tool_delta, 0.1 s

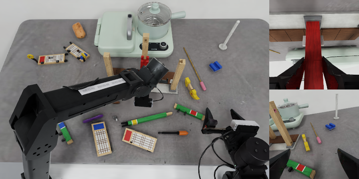R 298 590 241, -6 24 97, 98 18 1, 91. L 34 599 402, 5 71 70, -100 -2 8, 28. Camera 702, 0 87 49, 100 0 0

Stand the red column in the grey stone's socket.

L500503504499499498486
